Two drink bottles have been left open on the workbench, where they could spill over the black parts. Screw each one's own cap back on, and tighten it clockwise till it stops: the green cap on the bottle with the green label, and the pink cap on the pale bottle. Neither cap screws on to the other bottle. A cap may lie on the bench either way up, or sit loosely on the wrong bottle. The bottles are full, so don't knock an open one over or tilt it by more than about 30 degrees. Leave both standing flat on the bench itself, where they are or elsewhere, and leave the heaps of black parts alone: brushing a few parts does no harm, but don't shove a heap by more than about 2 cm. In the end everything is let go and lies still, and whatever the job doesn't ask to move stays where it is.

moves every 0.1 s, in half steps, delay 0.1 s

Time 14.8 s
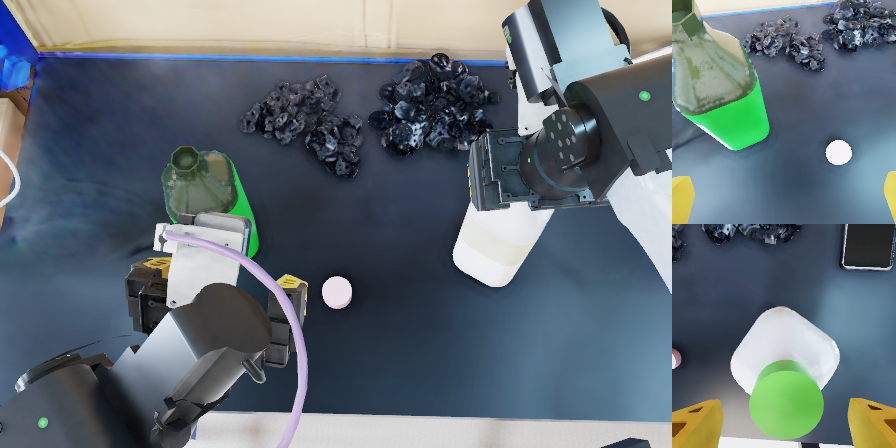C568 R539651322498596529600499508060 L471655301512565575599500484093

R500502506
R500498506
hold
hold
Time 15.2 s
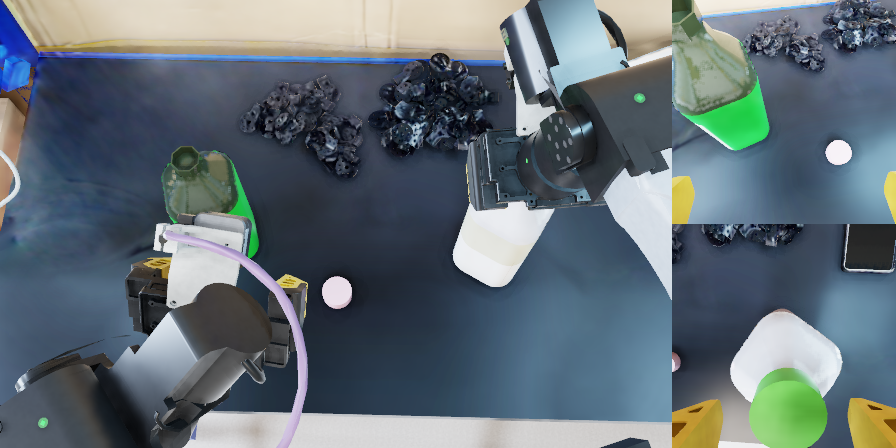C568 R538652322498596529600500508060 L471655301512565575599500484093

hold
R502500502498500500463
R502500502498500500463
R502500502500500500481
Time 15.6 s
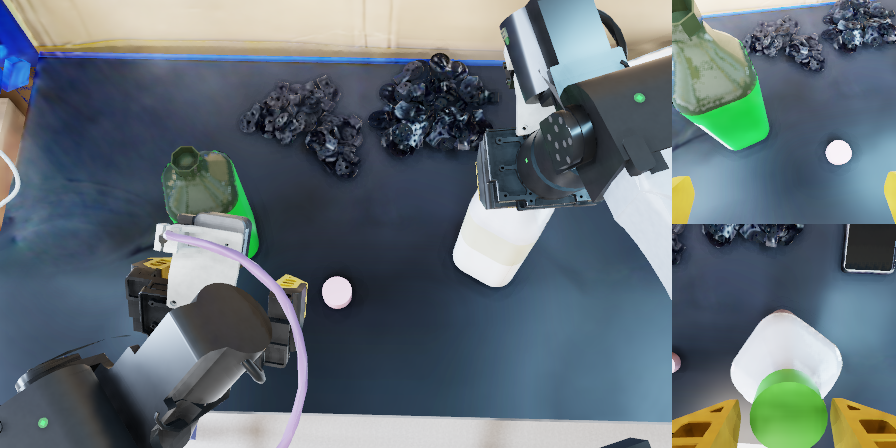C568 R538652322498596530600499508038 L471655301512565575599500484093

R500500500498498502489
R498500500498498502489
R498500500498498502489
R496486498
R496472498
R493452488
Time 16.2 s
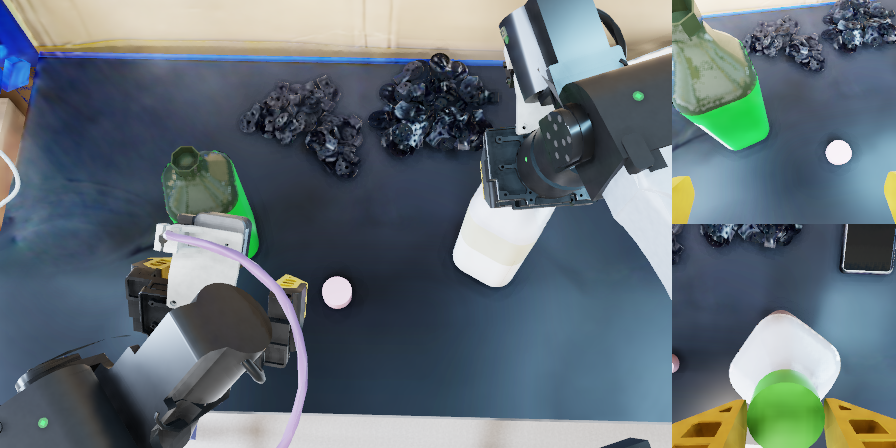C568 R538652323499596529600499508034 L471655301512565575599500484093

R490434479502496502490
R479450453504494502490
R465478430502490502490
R466498420498492502490
